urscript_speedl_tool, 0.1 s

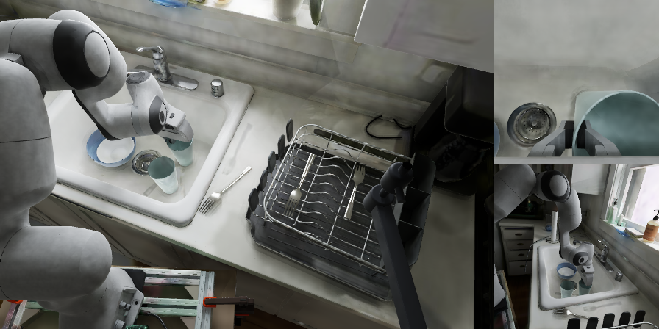R -266 923 652, 12 99 -5, 93 -13 -35, 2. Camera 848, 0 86 51, 100 0 0

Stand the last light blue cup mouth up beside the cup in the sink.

speedl(in_tool([0.000, 0.000, 0.000, 0.00, 0.00, 0.00]), a=5)
rq_move(255)
